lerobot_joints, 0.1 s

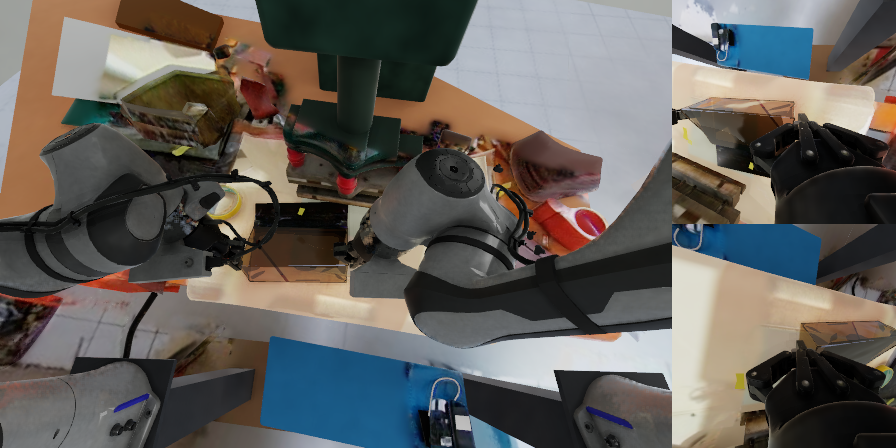R joints 34 24 24 -135 -4 169 56, 273 19 41, 0 25 -97, -3 97 25, 0. L joints -35 -1 1 -164 -49 157 10, 264 271 41, -15 -26 -95, -4 97 -25, 0. Camera 104 48 605, 42 2 -91, 2 -100 -1
{"right_j1.pos": 34.0, "right_j2.pos": 23.8, "right_j3.pos": 23.7, "right_j4.pos": -134.9, "right_j5.pos": -4.3, "right_j6.pos": 168.9, "right_j7.pos": 56.0, "right_grip.pos": 0, "left_j1.pos": -35.5, "left_j2.pos": -1.3, "left_j3.pos": 1.3, "left_j4.pos": -164.3, "left_j5.pos": -48.7, "left_j6.pos": 156.8, "left_j7.pos": 9.6, "left_grip.pos": 0}

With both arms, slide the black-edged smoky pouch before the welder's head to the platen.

{"right_j1.pos": 31.8, "right_j2.pos": 22.5, "right_j3.pos": 25.6, "right_j4.pos": -135.6, "right_j5.pos": -3.2, "right_j6.pos": 168.1, "right_j7.pos": 54.5, "right_grip.pos": 0, "left_j1.pos": -36.6, "left_j2.pos": -0.9, "left_j3.pos": 0.0, "left_j4.pos": -162.7, "left_j5.pos": -48.5, "left_j6.pos": 156.3, "left_j7.pos": 7.1, "left_grip.pos": 0}
